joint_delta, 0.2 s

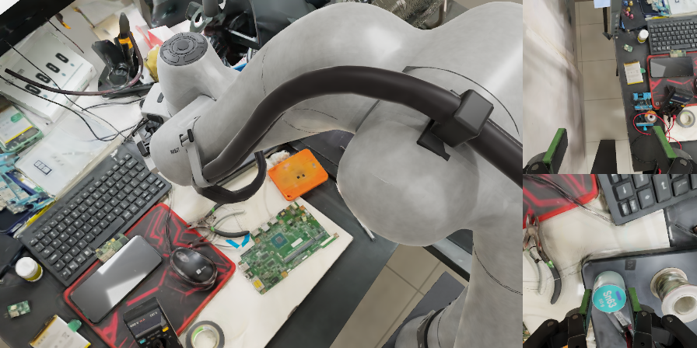R joints 14 20 -10 -128 7 148 -74, 549 -272 57, 1 0 -100, 97 -26 1, 45. L joints -4 -62 -9 -160 -2 126 -7, 347 236 387, 47 3 -88, 0 -100 -3, 91. Camera 136 -3 958, 31 -32 -89, -72 -70 0

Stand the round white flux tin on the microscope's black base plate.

R502499498504494489505512
